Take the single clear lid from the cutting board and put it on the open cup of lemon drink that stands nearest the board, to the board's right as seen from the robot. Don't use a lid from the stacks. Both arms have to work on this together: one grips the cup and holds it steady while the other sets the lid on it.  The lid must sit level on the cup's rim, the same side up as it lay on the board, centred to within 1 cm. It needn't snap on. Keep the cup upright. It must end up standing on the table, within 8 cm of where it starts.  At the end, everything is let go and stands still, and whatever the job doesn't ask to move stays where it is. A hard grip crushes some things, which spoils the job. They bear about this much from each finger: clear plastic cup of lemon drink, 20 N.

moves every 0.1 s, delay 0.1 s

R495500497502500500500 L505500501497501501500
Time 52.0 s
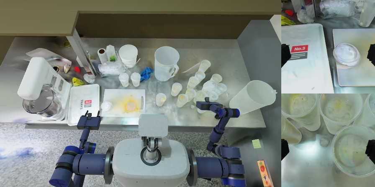C564 R619777364500583555600502497082e630791281 L406784348503538592600500497082e402777196

R490502493504499500500 L511500501495502501500
R488503491504499500500 L513499502495502501500
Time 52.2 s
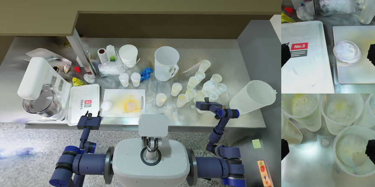C564 R618776363500582557600502498082e629791279 L407785348503542591600501496082e402778197

R490503493503499501500 L512500502495501501500
R490503494504499501500e504504481 L512499502495501501500
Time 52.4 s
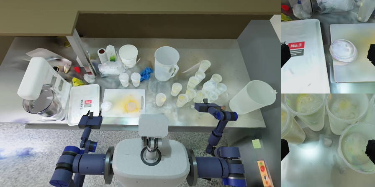C564 R615777361499580559600502499082e628793276 L409786348504545589600501495082e401780200

R488503494505499500500e505504478 L513499502494502501500
R487504493504499500500 L513500503494502501500
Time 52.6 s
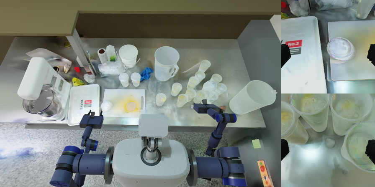C564 R613777361499578562600503499082e628794272 L412786349504549587600502494082e401783204

R489504494503500500500 L511499503496502501500
R489504494503499500500 L512500502496502501500
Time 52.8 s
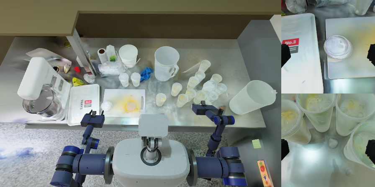C564 R610777359499576565600502499082e627795267 L415786349505553585600502493082e402786210

R488504494504499501500 L513501501494502501500
R487505495505499501500 L513500502494502502500
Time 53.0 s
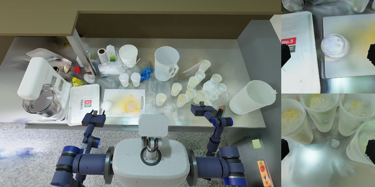C564 R608778358498574567600502500082e626795264 L416787349505556583600503491082e402787213

R488505495504499500500e554487488 L512499502495502501500
R488505495503499500500 L512500502495502501500
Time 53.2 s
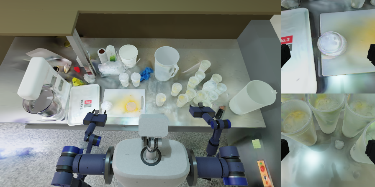C564 R605778358497572569600504500082e631794260 L419787350506560580599504490082e403790219

R490505496504497498500e608444520 L513501502495502501500
R489505496504498498500e577447521 L513501502495502501500
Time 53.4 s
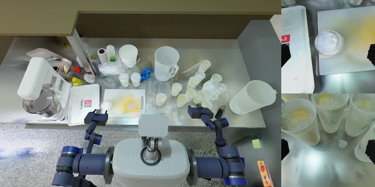C564 R602779357496570571600505500082e653786262 L421787350506563578599504489082e404792224

R491505496503498498500 L511501501495501501500
R489504497504498499500 L512501501495501501500
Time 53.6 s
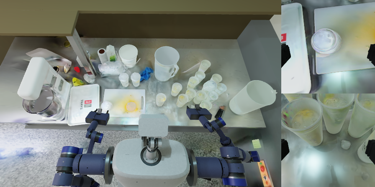C564 R600780356497567574600503502082e667777266 L423787350507566575599504487082e405793229

R487505496504499500500e508492501 L513502502495502501500
R487505497504499500500 L513502502494502501500
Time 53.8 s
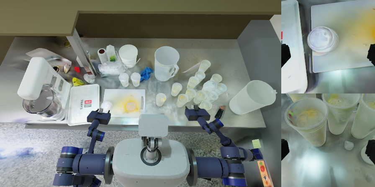C564 R598781356496565576600503503082e669774266 L426788351507569572599505486082e407794234

R488505497504499500500 L511501501495502501500
R487506497504499500500 L512501502495502501500
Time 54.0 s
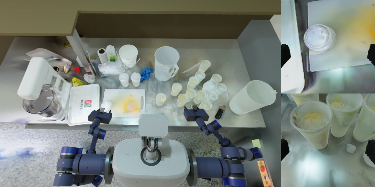C564 R595780356496562578600503503082e669775266 L428788351507572569599505485082e409795239

R487506497504499501500 L513503501494502501500
R486506497503499501500e492508488 L514502502495502501500
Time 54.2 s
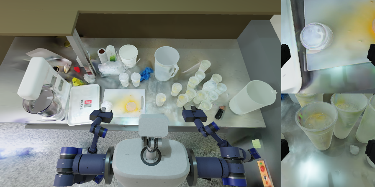C564 R593781356495559581600503504082e666777263 L430789351507575566599505484082e411796244

R488506497503499500500 L512501501496502501500
R488506497504499500500 L511502501495502501500
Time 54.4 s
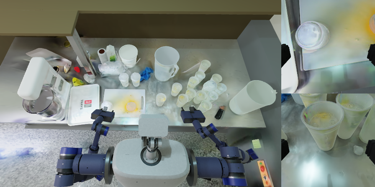C564 R590782356495557582600502505082e664779261 L433790351507578563598505482082e413796248

R487507497504499501500 L512503501494502501500
R486507498503499501500 L513503502494502501500
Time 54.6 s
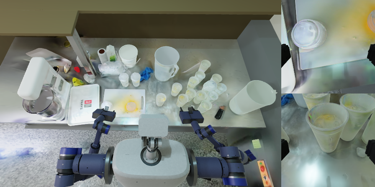C564 R587782355494554584600503505082e662781258 L435791352507580559598505481082e415796252

R487507498503499500500e493505492 L512502501495502501500
R487507498503499500500e495503491 L512502501495502501500
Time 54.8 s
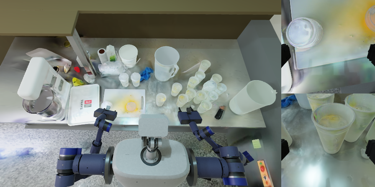C564 R585783355494552585600503506082e659782256 L437792352507583555598505479082e417796256

R487507498504499501500 L512504501495502501500
R486507498504499501500 L513504501495502501500
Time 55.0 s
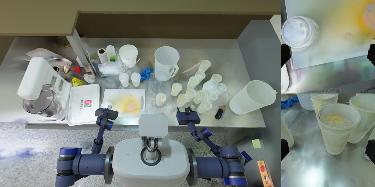C564 R582784356493549587600502507082e658783254 L440792352507585552597505478082e419796260

R488507498503499500500 L511503501495502501500
R488507498503499500500 L511503501495502501500
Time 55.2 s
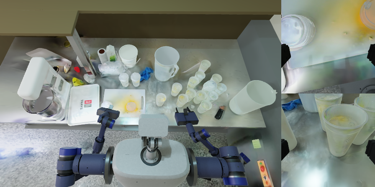C564 R579785356493545589600502507082e655785250 L443794352507588548597505476082e422795263

R487507499504499501500 L512504501494502501500
R486508499504499501500e493503490 L513504501494502501500
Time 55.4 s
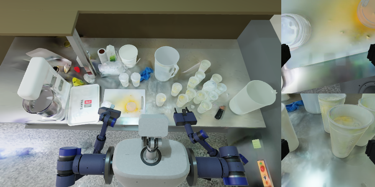C564 R577786356492543590600502508082e653786249 L444794353507589545597505475082e423795266

R488507499503499500500e495502493 L512503501495501501500
R488507499503499500500 L511503501495501501500
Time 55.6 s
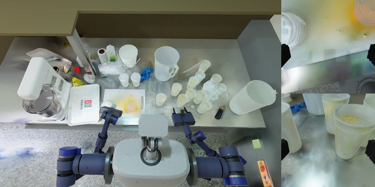C564 R575787356492540591600502508082e651787247 L447795353507591541596505473082e425794269

R487508499504499501500 L512504501494502501500
R486508499504498501500 L513504501494502501500
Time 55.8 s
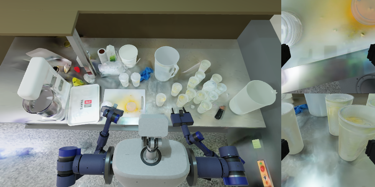C564 R571788356491536593600502509082e649788245 L450797353506593535596505472082e428793272

R488507499503499500500 L511504501495502501500
R489508500503499500500 L510504501495502501500
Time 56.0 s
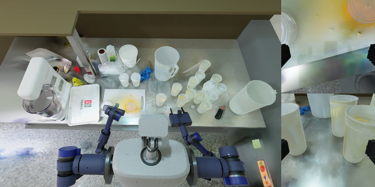C564 R569789357490534594600501510082e647788243 L452798353506595532595504470082e430792275

R487508500504499501500 L511505501495502501500e516495507
R487508500504499501500 L513505501494502501500e517494507
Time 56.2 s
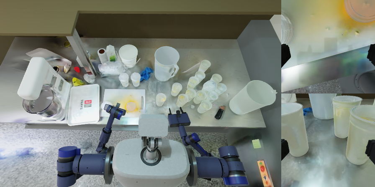C564 R567790357490531594599501510082e645789241 L453799354505596529595504469082e432791276

R488508499503499500500 L511504501495502501500
R489508500504499500500 L510504501495502501500
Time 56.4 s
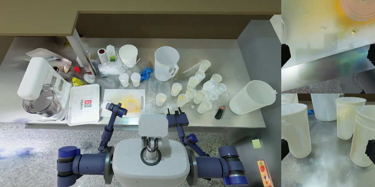C564 R565791358489528595599501511082e643790239 L455800354505597524595503468082e435790277

R488509501504499501500e492502494 L511505501494502501500
R487509500504499500500e491502495 L512505502494502501500
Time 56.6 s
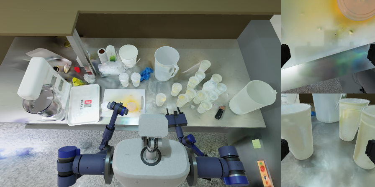C564 R562793358489525596599501511082e640790238 L457801354504598520594503467082e436789280

R488508500503499500500 L511504501495502501500
R489508501503498500500 L511504501495502501500
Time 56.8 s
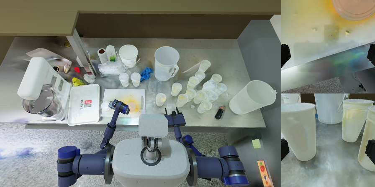C564 R559794359488521597599500512082e638791237 L460802355503599515594502465082e438788282

R488509501504498500500 L511505502495502501500
R488509501504499501500 L511506502495502501500
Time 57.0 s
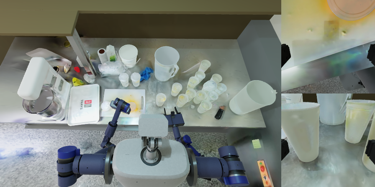C564 R558795359487519597599500513082e636791236 L462803355503599512593502464082e439787284

R489509501503499501500 L510505501495502501500
R489509501503499500500 L510505502495501501500
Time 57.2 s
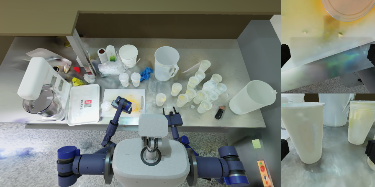C564 R555797360487515598599500513082e633792235 L464805355502600507592501462082e441785286

R489510502504499500500 L511506503495501501500
R489510502504499500500 L511506503496502501500e499495511
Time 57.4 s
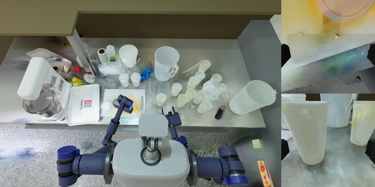C564 R553798361487513598599500514082e631792234 L466806356501600504592500462082e442784287

R490509501503499500500 L509505502496502501500e497496510
R491509501 L507505503
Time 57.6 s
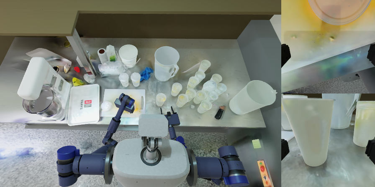C564 R551799362486509599599499514082e629793234 L468807356501600501592499461082e442783289

R493509502 L507504503
R493508502 L507504502
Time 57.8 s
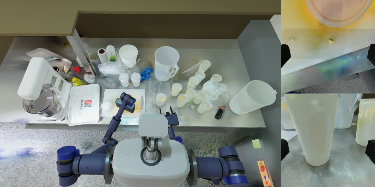C564 R550801362486509599599499514082e627793234 L469808357500600499592500460082e442783291

R494508501 L506504502
R495508501 L506504502e494501503
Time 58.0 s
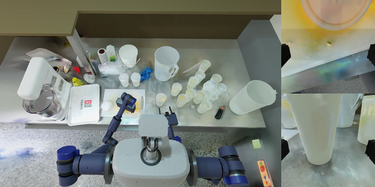C564 R548803363486509599599499514082e625794234 L470809358500600499592500460082e442783291

R495507501500499500500 L505503502e493501503
R496506500 L503502501
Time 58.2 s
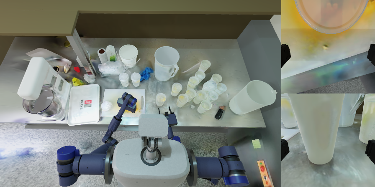C564 R547803363486509599599499514082e624794235 L471810358500600499592499460082e441782292

R497506500 L503501502
R497506500 L503501503
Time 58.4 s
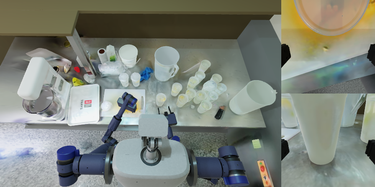C564 R547804364485509599599499515082e624794235 L472810358500600499592499460082e441782292

R497506500 L503501503
R498506500 L502501502e494500504
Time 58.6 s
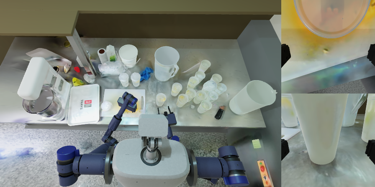C564 R546805364485509599599499515082e623794236 L472811359500600499592500460082e440782293

R498505500 L502500502e493500505
R498505500 L501500502
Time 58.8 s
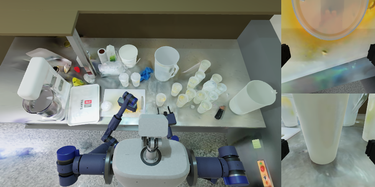C564 R546805365485509599599499515082e623794236 L473811360500600499592499460082e440782294

R498505500 L502500502
R498505500 L502501502
